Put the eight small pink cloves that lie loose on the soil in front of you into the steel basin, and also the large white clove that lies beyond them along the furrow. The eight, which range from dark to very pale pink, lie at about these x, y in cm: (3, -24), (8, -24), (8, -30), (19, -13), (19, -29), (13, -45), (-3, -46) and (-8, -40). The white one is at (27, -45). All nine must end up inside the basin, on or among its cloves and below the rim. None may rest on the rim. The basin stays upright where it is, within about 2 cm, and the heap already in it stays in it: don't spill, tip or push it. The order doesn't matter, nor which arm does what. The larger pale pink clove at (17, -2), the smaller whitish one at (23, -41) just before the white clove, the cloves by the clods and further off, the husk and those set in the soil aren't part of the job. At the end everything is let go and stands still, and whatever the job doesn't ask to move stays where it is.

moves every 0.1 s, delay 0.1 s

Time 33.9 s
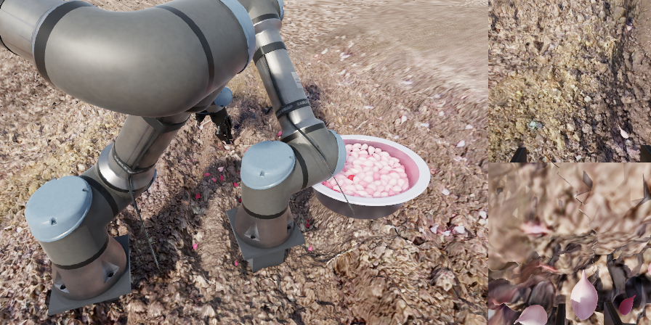C538 R483696543528596504528488595033 L370557441486588545595499531088

R501505500
R501504500
R500503501
R500503501
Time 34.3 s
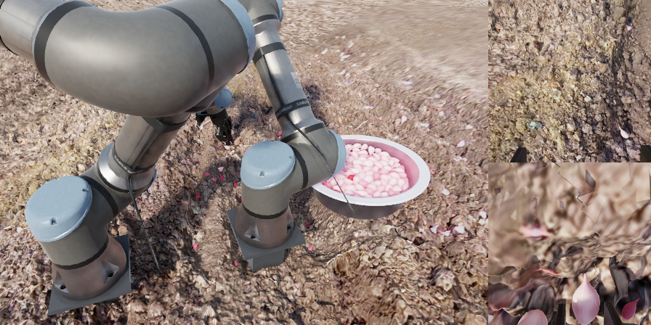C538 R484697543528596504528488595033 L370557441486588545595499531088

R500502501
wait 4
R501501500
R501501500
R501502500500500500467
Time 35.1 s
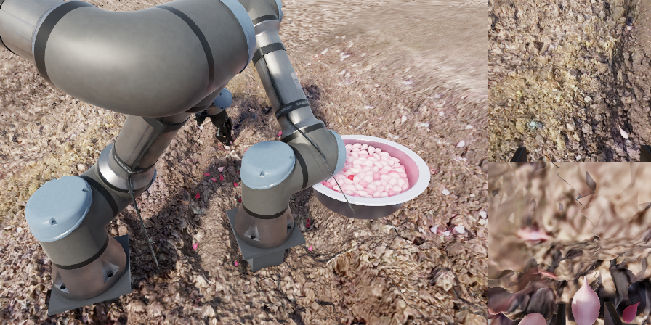C538 R483698543528596504528488595033 L370557441486588545595499531088

R501502500500500500467
R501501500500500500467
hold
R500500500500500500474
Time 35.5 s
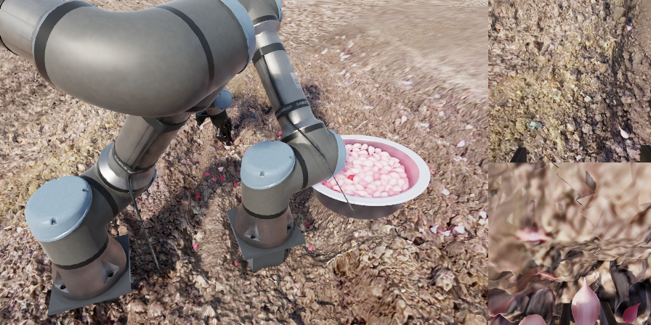C538 R484698543528596504528488595021 L370557441486588545595499531088

R500500500500500500480
R500500500500500500480
R500495500500500500480
R500490500
R500478500
R500466500
R500464500
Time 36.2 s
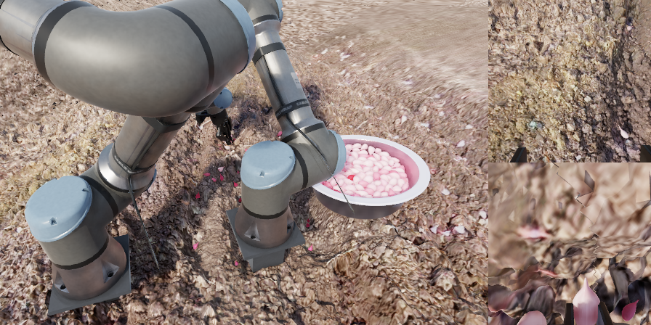C538 R484695543528596504528488595021 L370557441486588545595499531088

R500466500
R500475500
R500483500
R500490500
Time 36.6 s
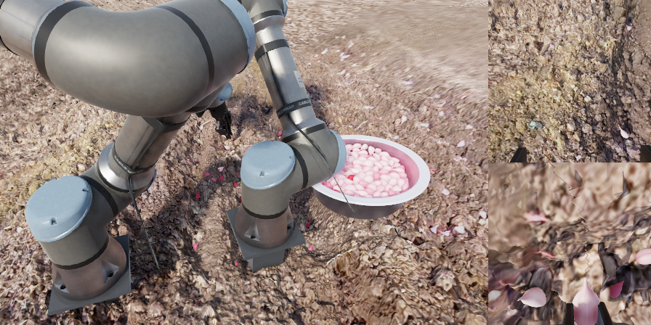C538 R484688543528596504528488595021 L370557441486588545595499531088

R500494500
R500497500
hold
hold
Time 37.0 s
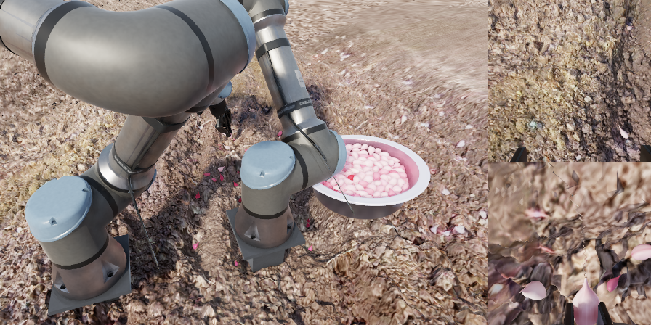C538 R484687543528596504528488595021 L370557441486588545595499531088

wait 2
R502495498
R504489497500500501490
R511472489499501503490
R517456482498501505490
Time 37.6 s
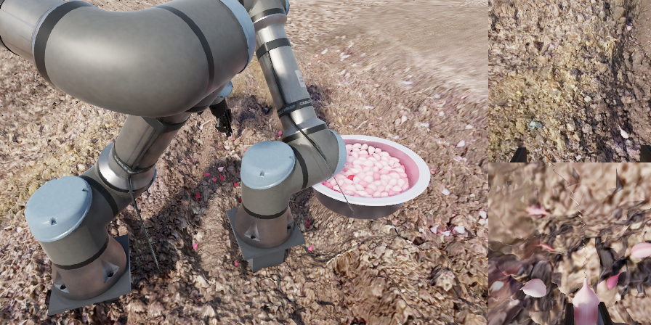C538 R484685543528596504529488595021 L370557441486588545595499531088

R530441468497502508490
R540429457496503511490
R551426445495504513490
R558427437495504514490
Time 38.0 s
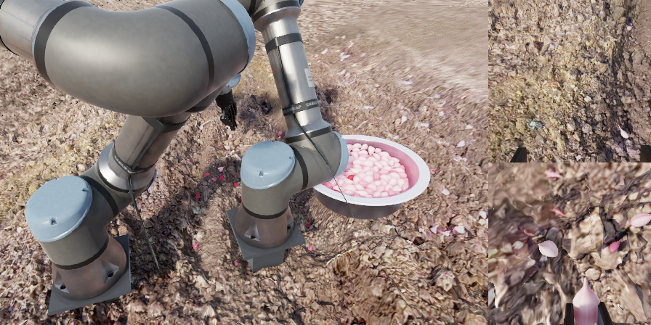C538 R492670535521598501531492595021 L370557441486588545595499531088

R564432430495504514490
R568437425495504514490
R571444421495504514490
R573449418495504514490
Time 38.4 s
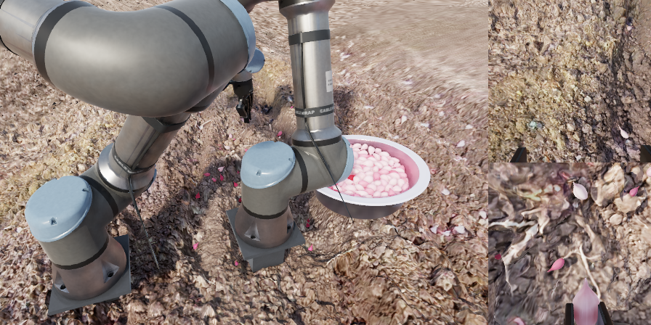C538 R508654518509599496535500594021 L370557441486588545595499531088

R574455416495504514490
R575460414495504514490
R575465412495504514490
R575469410495504513490
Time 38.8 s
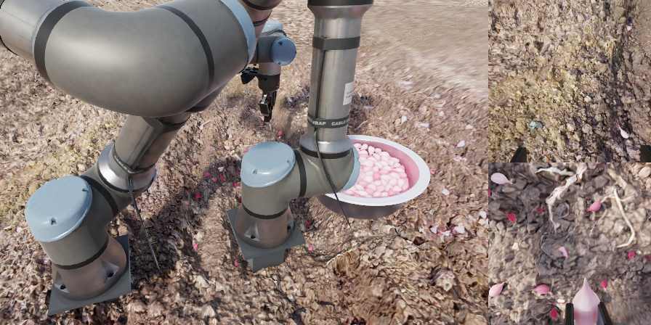C538 R526643498498600492537509592021 L370557441486588545595499531088

R575474409495504513490
R575478407495504513490
R574482406495504513490
R573486405496503513490
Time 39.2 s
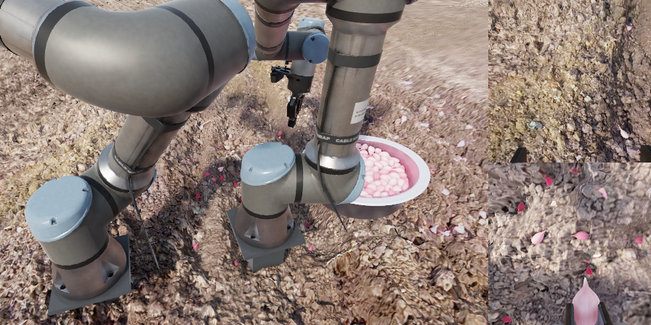C538 R545637477487598488539517590021 L370557441486588545595499531088

R571491403496503512490
R570495402496503512490
R566501403496503511490
R563506404496503511490
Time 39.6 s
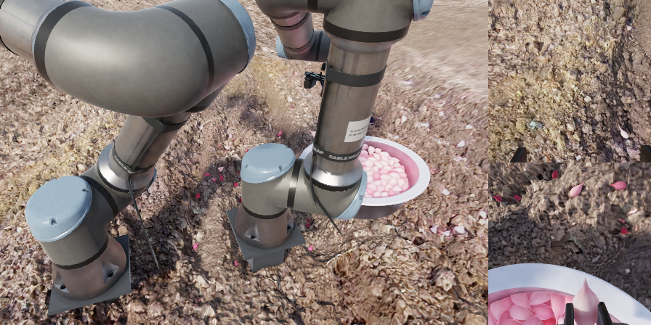C538 R562635454477596485539524589021 L370557441486588545595499531088

R556512412496503510490
R550516419497503509490
R540520434497503508490
R532523446498502507490
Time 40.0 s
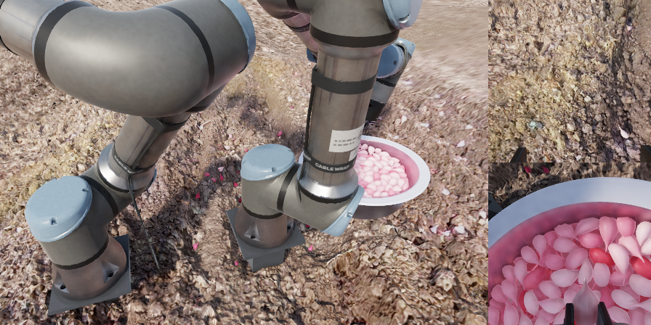C538 R576638433469593483540530587021 L370557441486588545595499531088

R523522461498502506514
R515520474499501504509
R510514484499501503509
R505509492499500502509
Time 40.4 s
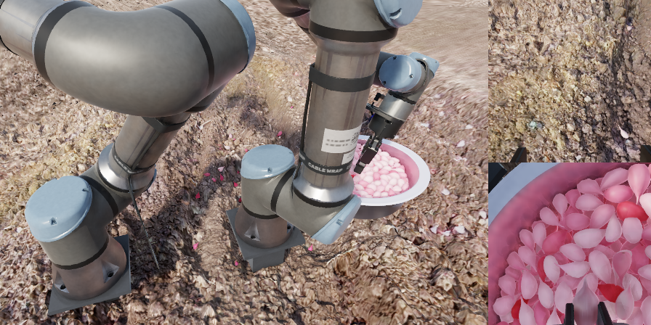C538 R581643424464592482539532586021 L370557441486588545595499531088

R503505496499500501509
R501503498
hold
hold
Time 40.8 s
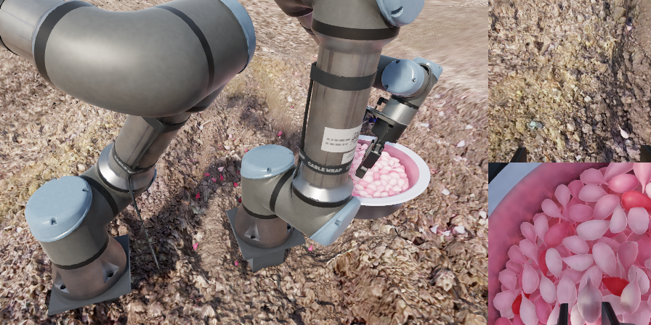C538 R582644423463591481539533586029 L370557441486588545595499531088

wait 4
R499494503501499499500
R498488506
R489478522502496496500
R480470536503495494500
R464470556503492492500
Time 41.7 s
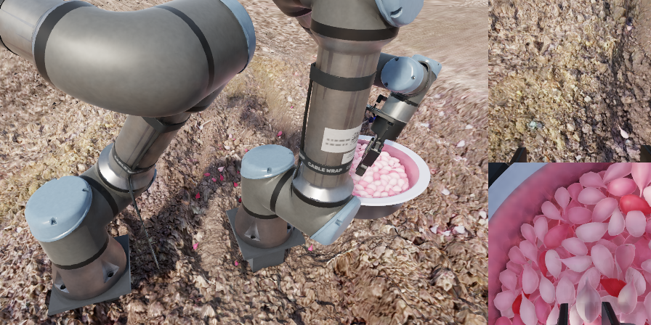C538 R581641426465592481538532587029 L370557441486588545595499531088

R449472571504491490500
R434480580504490489500
R422487583505489489500
R412495580505489489500
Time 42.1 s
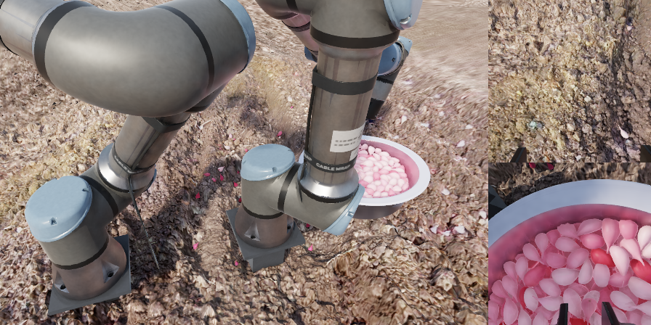C538 R569635443475595482534526590029 L370557441486588545595499531088

R406500576505489489500
R399506568505490490500
R395509562505490490500
R391514554505490489500
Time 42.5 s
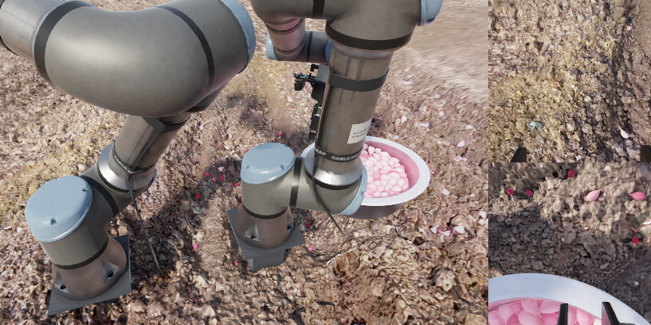C538 R546635462485598484528520594029 L370557441486588545595499531088

R388517547505490489500
R386521539505489489500
R385525533505489488500
R385532525505488488500
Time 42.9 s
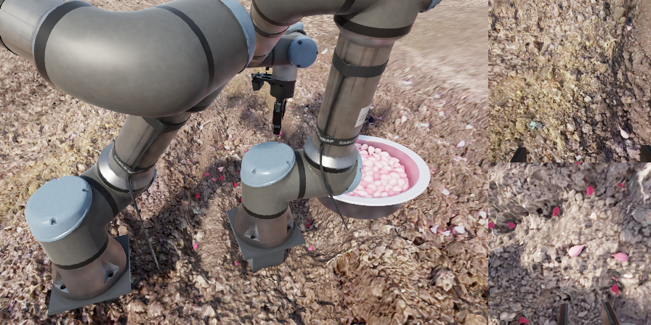C538 R520639473496599487521514597029 L370557441486588545595499531088

R385537518505487487500
R388546510505486486500
R391554504506485485500
R403562498506486485500
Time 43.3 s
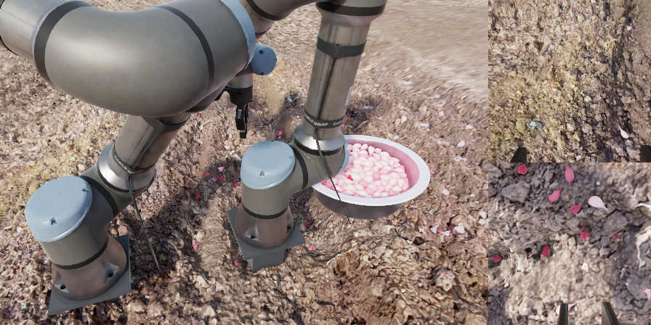C538 R493649478508599491511508599029 L370557441486588545595499531088

R414568493506486485500
R433567491506488487500
R449565490505489489500
R466552492504492492500
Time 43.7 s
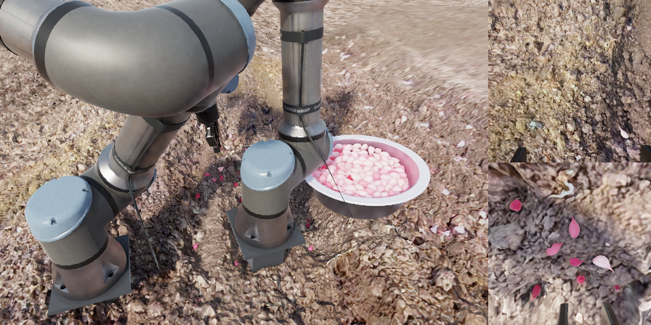C538 R473664477521598498501502600029 L370557441486588545595499531088

R479541494502494494500
R488527496501496496500
R494516497501498497500
R497509498
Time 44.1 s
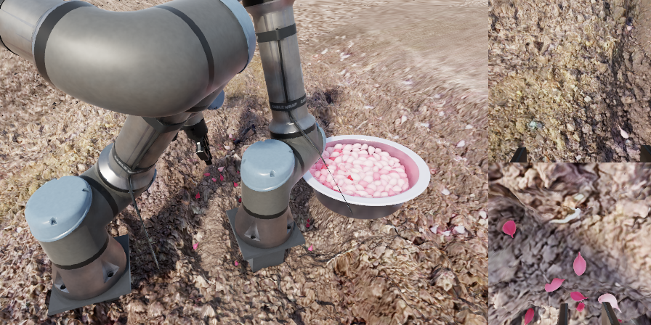C538 R468674476525597500496501600029 L370557441486588545595499531088

R498504499
R499502499
hold
hold
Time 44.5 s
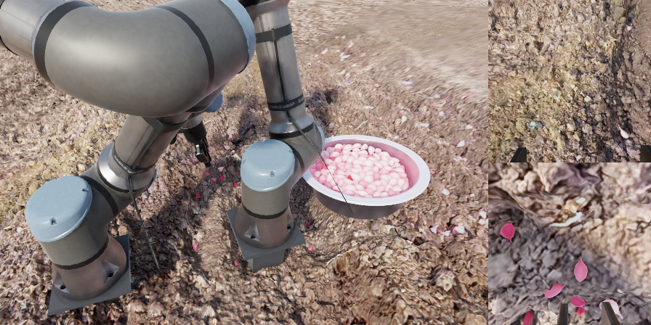C538 R467675476526596501496500600029 L370557441486588545595499531088

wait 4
R500503500502500499500
R500506499504501497500
R499512499508501493500
R499517498512502490500
R499521498513502489500
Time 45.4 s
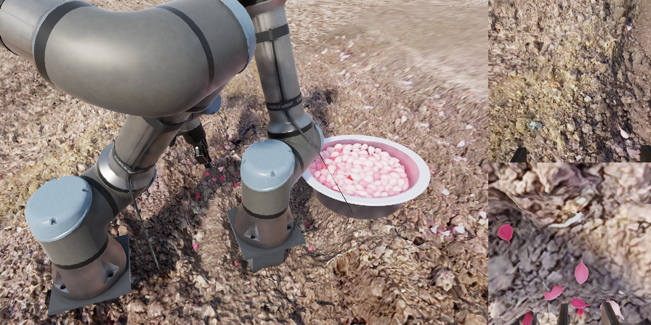C538 R467677475530595505497496600029 L370557441486588545595499531088

R499522498512502489500
R499522499509501492500
R499521500506501495500
R500517501503500497500
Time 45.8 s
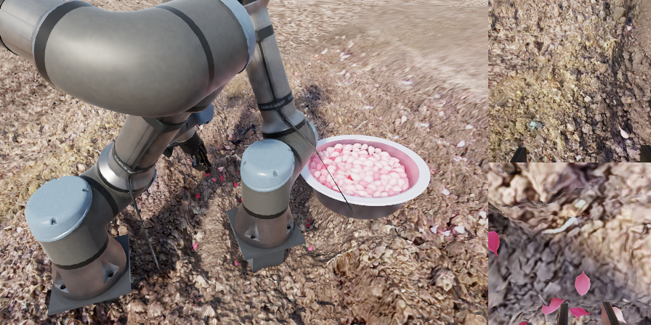C538 R467682475538592513497487599029 L370557441486588545595499531088

R500514501
R500511501
R500508501
R499506501
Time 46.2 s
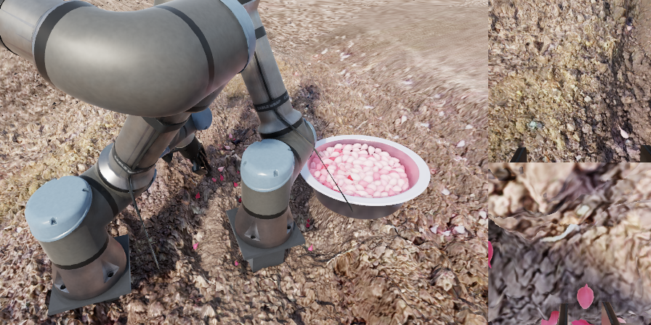C538 R467685475539591514497486599029 L370557441486588545595499531088

R499504501
R499503501
R499503501
R499503501
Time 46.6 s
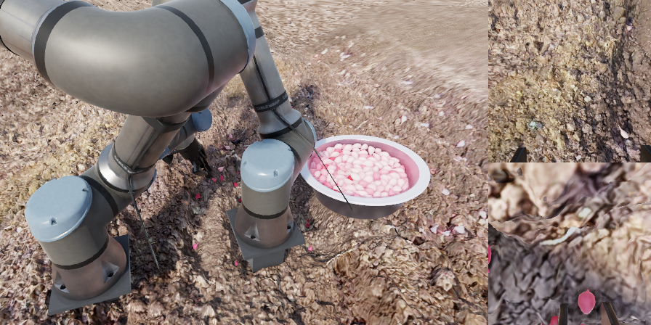C538 R467686475539591514497486599029 L370557441486588545595499531088

R499503501
R499502501
hold
hold
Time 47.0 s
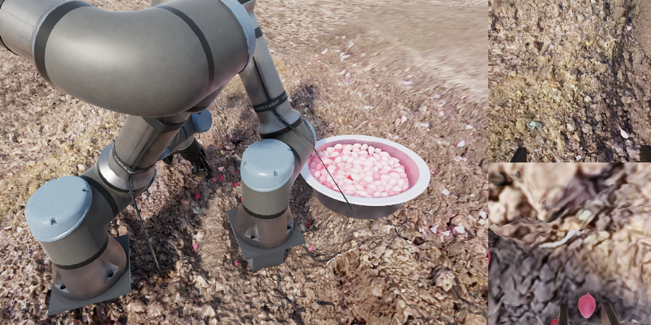C538 R467687475539591514497486599029 L370557441486588545595499531088

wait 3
R501500501
R501501501500500500471
R501501501500500500471
R500501500500500500471
